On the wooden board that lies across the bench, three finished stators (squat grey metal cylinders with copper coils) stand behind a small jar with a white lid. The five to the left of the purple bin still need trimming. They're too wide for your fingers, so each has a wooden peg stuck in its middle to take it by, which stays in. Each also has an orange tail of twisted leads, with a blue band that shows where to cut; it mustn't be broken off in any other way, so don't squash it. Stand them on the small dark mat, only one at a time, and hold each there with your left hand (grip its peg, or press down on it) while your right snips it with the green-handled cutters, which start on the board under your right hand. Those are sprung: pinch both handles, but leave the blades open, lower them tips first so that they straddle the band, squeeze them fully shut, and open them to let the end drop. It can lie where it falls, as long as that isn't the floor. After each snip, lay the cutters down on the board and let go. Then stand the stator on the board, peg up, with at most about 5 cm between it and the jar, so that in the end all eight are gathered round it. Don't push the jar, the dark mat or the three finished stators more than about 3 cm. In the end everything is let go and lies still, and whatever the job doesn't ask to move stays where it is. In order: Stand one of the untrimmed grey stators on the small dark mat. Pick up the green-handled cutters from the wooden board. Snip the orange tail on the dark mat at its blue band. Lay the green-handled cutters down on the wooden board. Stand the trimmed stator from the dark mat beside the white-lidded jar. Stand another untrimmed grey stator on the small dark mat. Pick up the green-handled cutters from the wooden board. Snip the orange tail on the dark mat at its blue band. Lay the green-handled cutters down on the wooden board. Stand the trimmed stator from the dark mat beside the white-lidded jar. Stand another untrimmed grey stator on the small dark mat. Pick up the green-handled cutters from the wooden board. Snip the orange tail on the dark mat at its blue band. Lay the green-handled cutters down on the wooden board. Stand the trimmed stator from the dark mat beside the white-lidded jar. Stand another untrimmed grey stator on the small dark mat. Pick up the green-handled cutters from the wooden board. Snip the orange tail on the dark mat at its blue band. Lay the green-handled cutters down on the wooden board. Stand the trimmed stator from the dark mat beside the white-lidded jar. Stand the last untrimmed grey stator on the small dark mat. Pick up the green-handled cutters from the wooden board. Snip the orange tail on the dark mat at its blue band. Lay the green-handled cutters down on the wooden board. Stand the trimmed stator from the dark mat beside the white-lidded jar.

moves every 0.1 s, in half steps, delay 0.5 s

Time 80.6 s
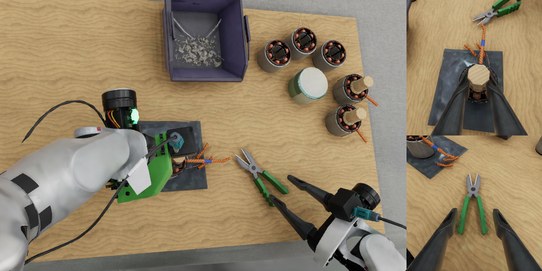C568 R585668271439547563572500570040e622627207 L546662278579560514517500401018e490613245

L494508497
L494508499
L494508499
L494508499
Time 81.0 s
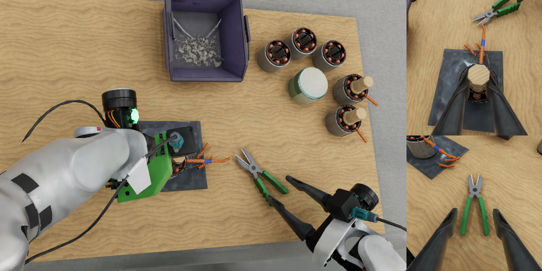C568 R585668271438547563572500570040e622627207 L546662278579560513517500401018e490613245

L494508499
L494508499
L494508497
L494508497
L494508499
L494508499
R502510498 L494508499
R504522496 L494508499
R504522496 L494508499
R502520496 L494508499
R502516496 L494508499
R502512496 L494508499
R502508496 L494508497
